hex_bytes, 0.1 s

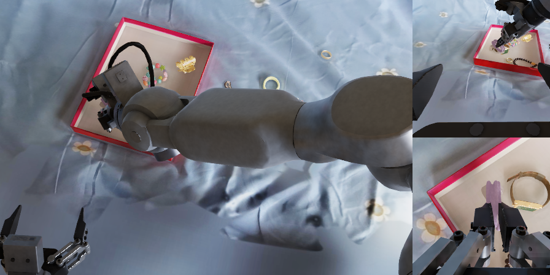R -189 925 542, -38 77 52, 81 1 59, 9. L -243 806 291, 4 26 96, 100 1 -5, 98. Camera 997, 0 89 46, 100 0 0

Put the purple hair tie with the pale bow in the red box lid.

7FA8068447F58067E6FFF800800800800800800000
